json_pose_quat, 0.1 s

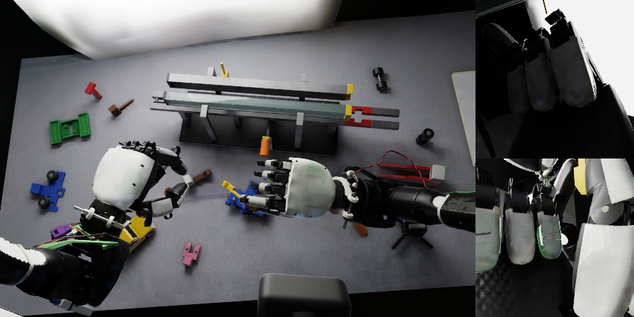R 271 87 143, -60 70 -38, -5 -50 -86, 13, tips 49 91 66, 50 54 71, 23 76 8, 36 74 -7, 49 74 -22. L 297 200 184, 22 -86 -46, 95 8 30, 13, tips 27 -98 62, 26 -59 64, 13 -81 3, 28 -79 -10, 44 -78 -23. Camera 142 22 852, 28 12 -95, 7 -99 -11
{"right": {"position": [0.271, 0.087, 0.143], "rotation": [0.478, -0.818, -0.138, 0.287], "gripper": 0.013, "thumb": [0.049, 0.091, 0.066], "index": [0.050, 0.054, 0.071], "middle": [0.023, 0.076, 0.008], "ring": [0.036, 0.074, -0.007], "little": [0.049, 0.074, -0.022]}, "left": {"position": [0.297, 0.200, 0.184], "rotation": [0.458, 0.633, 0.574, -0.244], "gripper": 0.013, "thumb": [0.027, -0.098, 0.062], "index": [0.026, -0.059, 0.064], "middle": [0.013, -0.081, 0.003], "ring": [0.028, -0.079, -0.010], "little": [0.044, -0.078, -0.023]}}

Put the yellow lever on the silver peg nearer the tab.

{"right": {"position": [0.274, 0.083, 0.134], "rotation": [0.446, -0.841, -0.197, 0.236], "gripper": 0.000, "thumb": [0.049, 0.092, 0.066]}, "left": {"position": [0.298, 0.200, 0.184], "gripper": 0.019, "index": [0.026, -0.060, 0.064]}}
